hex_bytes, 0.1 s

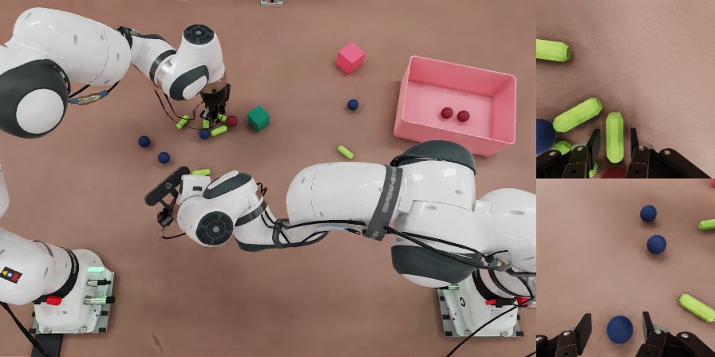R -260 964 310, -44 79 43, 70 0 72, 58. L -160 1015 605, 0 100 0, 47 0 88, 35. Camera 1032, 0 93 36, 100 0 0

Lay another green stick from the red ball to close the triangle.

8008008008008008005838017FD7ED8008008009B1
